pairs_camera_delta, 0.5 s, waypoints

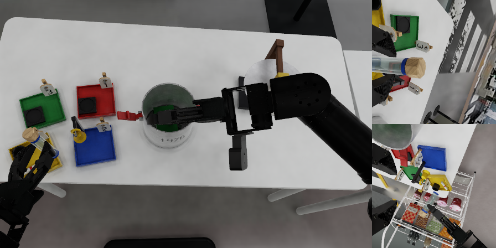R -74 -6 744, -90 14 41, -42 0 -91, 45. L -373 58 786, 3 -72 70, 98 -13 -17, 28. Camera 962, 8 -36 -93

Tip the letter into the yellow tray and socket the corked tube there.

R: position x=+27 y=+5 z=+14 rotation rx=-8.4 ry=+1.0 rz=+11.6 grip=+1 | L: position x=-72 y=+9 z=+18 rotation rx=+6.3 ry=-11.8 rz=-0.2 grip=-28
